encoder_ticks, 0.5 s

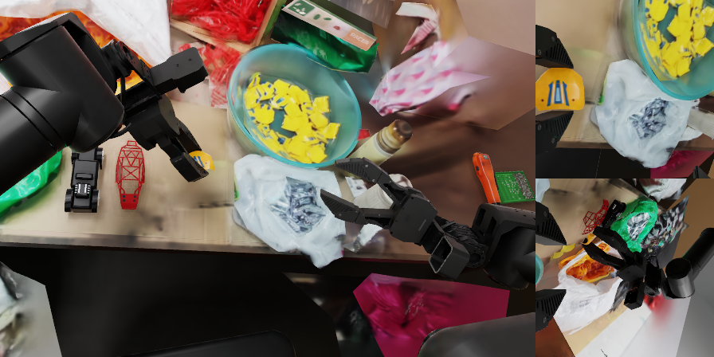R joints -40 -90 80 -121 -4 -31 -12, 370 -135 213, 52 84 -15, 61 -25 75, 53. L joints -62 45 -62 -98 30 52 -64, 449 76 112, -11 -59 -80, -97 -11 22, 51. Camera 144 204 727, 38 -36 -85, -15 -93 33
1598,1028,2958,672,2008,1698,1912,53,1346,2564,1340,932,2388,2642,1315,51

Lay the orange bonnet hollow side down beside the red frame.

1570,899,2912,720,1912,1603,2133,51,1280,2527,1181,916,2209,2653,1312,10
